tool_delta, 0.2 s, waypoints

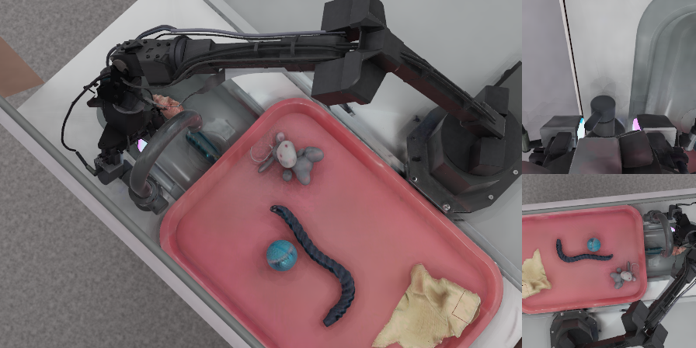R -177 812 193, -14 85 -50, 62 48 63, 43. Camera 909, 0 98 21, 100 0 0

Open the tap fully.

R501505497500498501501
